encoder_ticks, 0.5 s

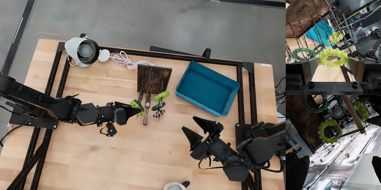R joints 37 72 31 15 72 -120, -21 -144 233, 62 77 -13, -59 57 57, 79. L joints -9 80 33 29 -29 109, 18 57 205, 34 -90 -27, -36 -39 85, 66. Camera -168 18 910, 32 2 -95, 11 -99 2
2467,2867,2403,2214,2868,686,79,1951,2954,2423,2377,1720,3284,66

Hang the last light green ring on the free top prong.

2467,2867,2403,2214,2868,686,80,2042,2965,2411,2414,1807,3318,26
